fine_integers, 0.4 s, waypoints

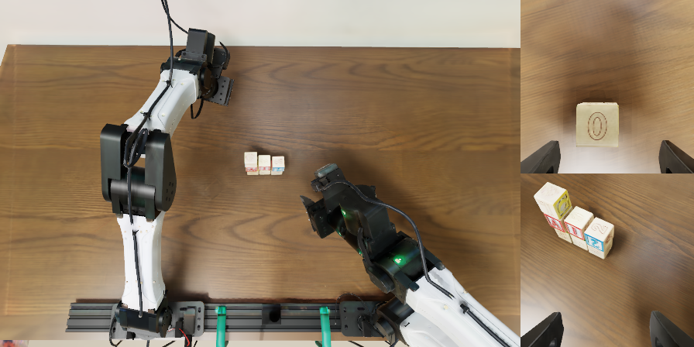R 254 -91 138, 66 38 -65, 50 -87 0, 54. L 563 142 58, 44 -14 -89, -27 -96 1, 60. Camera 68 33 790, 34 -1 -94, 0 -100 1
25432,-9144,13781,-25880,-6888,-11844,5394,56263,14245,5774,29539,-4066,7099,5985

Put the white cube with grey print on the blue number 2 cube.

25432,-9143,13782,-25883,-6864,-11856,5370,56595,15048,5964,29755,-3877,7252,6022
